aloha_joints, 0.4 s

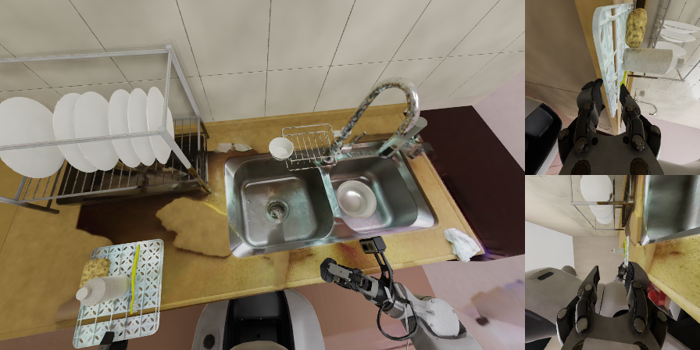R joints -122 -60 95 -98 31 -32 65, 213 -167 105, 44 90 3, 1 3 -100, 47. L joints 132 -106 -136 -82 -19 -40 -59, 61 393 7, 95 2 -31, 31 -1 95, 27. Camera 235 13 637, 41 -4 -91, -3 -100 3
[2.304, -1.850, -2.378, -1.435, -0.339, -0.704, -1.036, 0.22, -2.123, -1.047, 1.657, -1.704, 0.542, -0.554, 1.138, 0.39]

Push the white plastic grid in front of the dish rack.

[2.464, -1.854, -2.314, -1.722, -0.146, -0.429, -0.917, 0.22, -2.123, -1.047, 1.657, -1.704, 0.542, -0.554, 1.138, 0.40]
